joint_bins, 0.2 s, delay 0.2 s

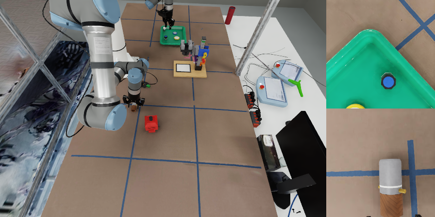R joints 18 -84 118 -264 249 -192, 175 -457 64, -16 0 -99, 99 -1 -16, 60. L joints -43 -84 -117 -107 -118 72, 368 459 120, 0 0 -100, -75 66 0, 54. Camera 410 -1103 1005, -3 57 -82, 100 6 1

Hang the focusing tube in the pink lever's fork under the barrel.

125 128 123 134 130 130 175 128 128 128 128 128 128 157
